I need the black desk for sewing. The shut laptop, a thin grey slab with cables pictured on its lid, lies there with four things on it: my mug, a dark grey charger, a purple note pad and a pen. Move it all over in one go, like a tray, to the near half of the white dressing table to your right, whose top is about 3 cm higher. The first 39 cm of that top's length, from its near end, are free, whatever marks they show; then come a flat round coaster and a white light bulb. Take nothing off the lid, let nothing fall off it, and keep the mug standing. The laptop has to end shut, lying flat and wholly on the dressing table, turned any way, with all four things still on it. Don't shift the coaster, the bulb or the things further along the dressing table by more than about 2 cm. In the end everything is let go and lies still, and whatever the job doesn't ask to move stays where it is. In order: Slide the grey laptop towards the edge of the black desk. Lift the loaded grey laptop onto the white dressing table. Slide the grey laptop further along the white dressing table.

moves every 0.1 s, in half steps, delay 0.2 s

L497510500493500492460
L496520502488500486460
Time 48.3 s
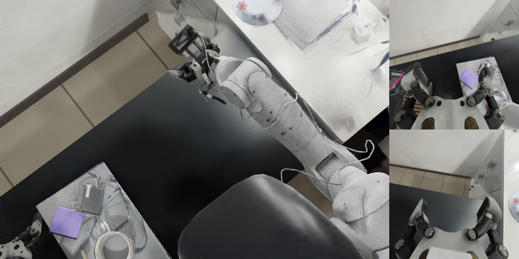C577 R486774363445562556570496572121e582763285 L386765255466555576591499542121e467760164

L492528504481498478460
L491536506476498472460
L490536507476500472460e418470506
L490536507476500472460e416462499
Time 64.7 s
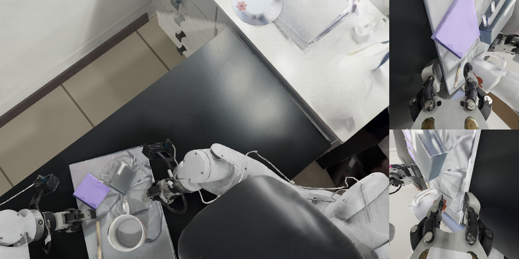C577 R464800271444579475576561522046e577769259 L422805260558580516577439521051e418723185

L500496503
L500496503
L500496503
L500496503
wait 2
R504502501499498504500 L499498502503498500500
R506504502497496510500 L496498502504496501500
R502500501496496509500 L505498504
R496498499497496508500 L513500502501496498500
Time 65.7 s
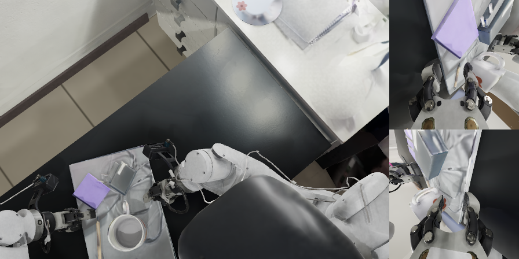C577 R464800270443578473574563523046e578769258 L422805261558579518577439521051e418723184

R492494497498496506500e492500484 L519500505502498497500
R491490496e489500482 L524498505504502495500e496490502
R489488494498500503500 L524498505502502494500e495488506
R486482492498500506500 L526492509502504494500
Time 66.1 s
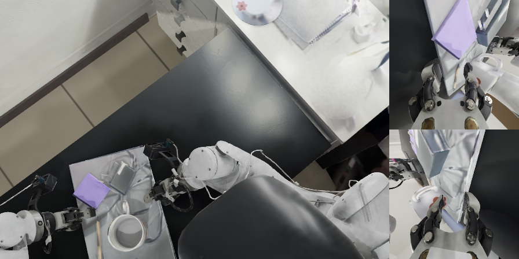C577 R465800270441575471571566524046e578769257 L422804261557579521576439522052e417722182

R483474490498498509500 L530488513505504494500
R484472491500498507500 L529486512505504494500
R484470491498498506500 L527484511502504494500
R484472491498498506500 L526486512502504494500
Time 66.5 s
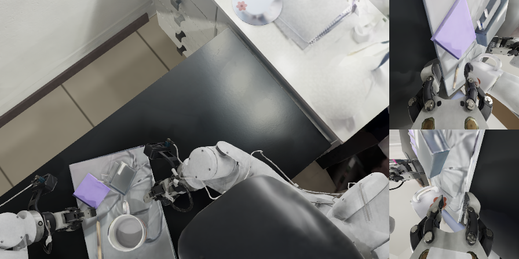C577 R465800270440575471571566523047e578769255 L423804261557579521576439522054e417720183

R484476491500498507500 L526488512504504495500
R484476491500498507500 L526492512505502494500
R484476491500496507500 L524492511505502494500
R484478491500496507500 L524492511505504494500
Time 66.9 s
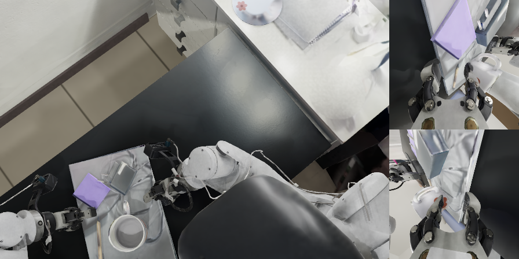C577 R465799270441575471572566523048e578769256 L423803261557579520576439522054e416720182

R484478491500498507500 L526492512504504495500
R484478491500498507500 L525492514504502495500
R484478491500498507500 L525492514502502494500
R484478491500498507500 L524492511504504495500
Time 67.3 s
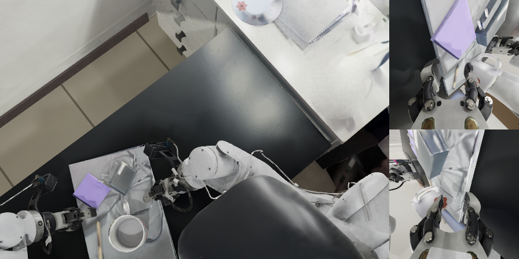C577 R465799270440575471572566523048e578769256 L423803261557579521576439521055e416720182

R484478491500498507500 L525492514505504494500
R486478492500498507500 L525492514505504494500
R490478493500498507500 L527492518504504495500
R493478492498498506500 L530492523504506495500
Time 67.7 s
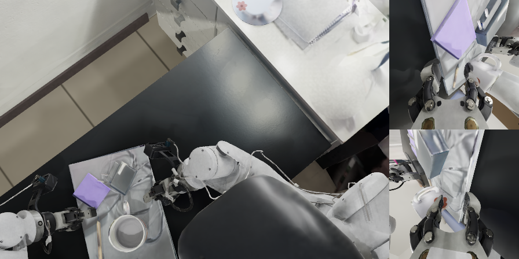C577 R465799270440575471572566523048e578769255 L423803261558579521576439521055e416720182

R498478496498500506500 L534492528506508495500
R501480496497500508500 L537494531506508495500
R504480495497500508500 L537494533508508496500e501494526
R506480495498502506500 L539492537508510496500e499494527
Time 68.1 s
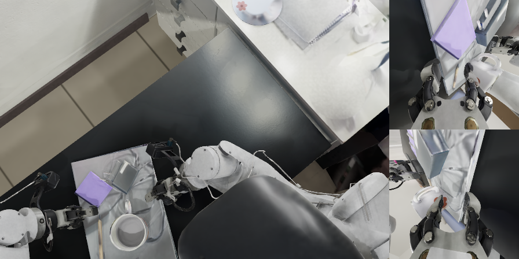C577 R466799271440575471572566522048e579769255 L424803263558579520577439519055e416720184

R508480496498502506500 L541490539508510496500
R508480496497502508500 L541490539508510496500
R506480495497502508500 L542492537508510496500
R508480496498502506500 L544492538508510496500
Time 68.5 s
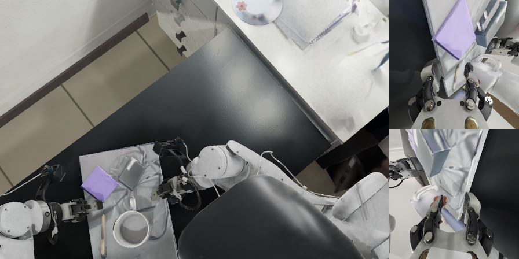C577 R470799271439574472572566519048e583768253 L427803267558579519578439515055e417720188

R509480494498502506500 L544492538506510495500
R509482494498502506500e507498480 L544492538508510493500
R506482495497502508500 L545492537509510494500
R505482494495502506500 L545492534508510496500e505496529
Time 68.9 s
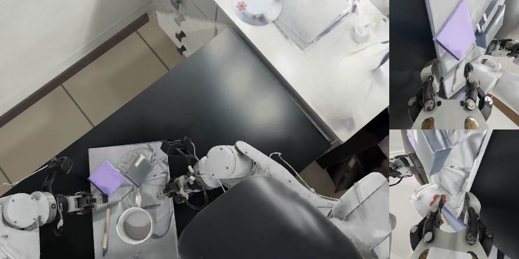C577 R474798272438574473573567517048e586768251 L430803272559579518579439509055e417720192

R506482495496502505500 L546492535508510496500e504496531
R506482495498502506500 L548490536506510495500
R508482493498502506500 L551490536508510493500
R508482493497502508500 L551490536508512493500
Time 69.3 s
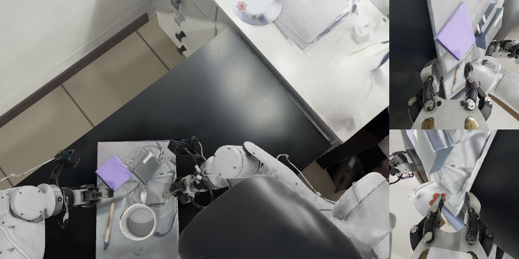C577 R478798273438574474573567514048e589767248 L434803276559579517580440504055e418720196

R506482495497502508500 L552492534508512493500
R506482495498502506500 L552492534508510493500
R505480494498502506500 L553490533509510494500
R505480494498502506500 L554490531509512494500
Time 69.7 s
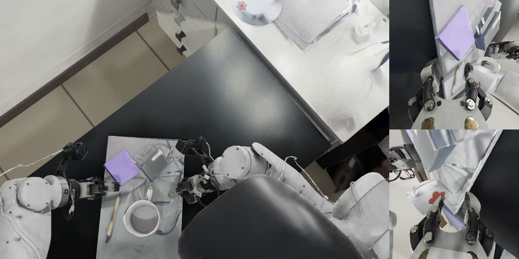C577 R482798273437573474573567511048e592766245 L438803281560579516580440499055e420721201

R505482494500502507500 L556490532508512493500
R505482496500502507500 L557490534508510493500
R504482495498502509500 L557490531508510493500
R502480497498502509500 L558490529509512492500
